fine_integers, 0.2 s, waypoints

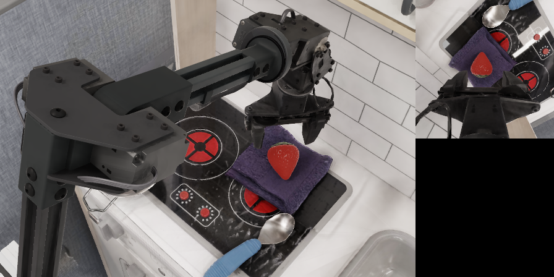R 381 23 85, 0 1 -100, -78 63 1, 55. Camera 39 -180 606, 42 41 -81, 70 -72 0
38130,2275,8470,-13557,28312,156,5540

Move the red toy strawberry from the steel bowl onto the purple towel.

38331,2165,10783,-13418,28162,-63,5570
